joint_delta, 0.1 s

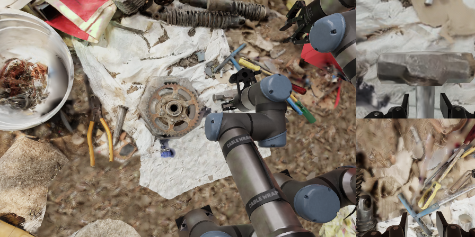R joints -93 -100 -97 -73 98 96, 543 -300 196, 0 14 -99, -99 17 2, 40. L joints -110 -101 -125 -43 90 -14, 380 -101 24, 0 0 -100, -10 -100 0, 43. Camera 365 302 899, 5 -22 -98, -34 -92 19

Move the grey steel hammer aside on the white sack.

R500500500500500500499 L500497498503500500501
